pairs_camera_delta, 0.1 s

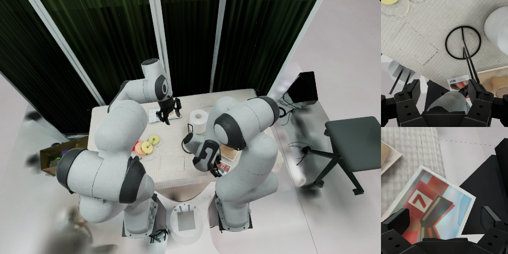R 175 252 1202, 57 60 56, -3 70 -72, 85. L -90 -43 1039, 22 66 72, 72 -61 34, 59. Camera 1188, 0 -51 -86

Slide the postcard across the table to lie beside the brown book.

L: position x=+2 y=-1 z=+7 rotation rx=+0.2 ry=-0.1 rz=-0.6 grip=+1
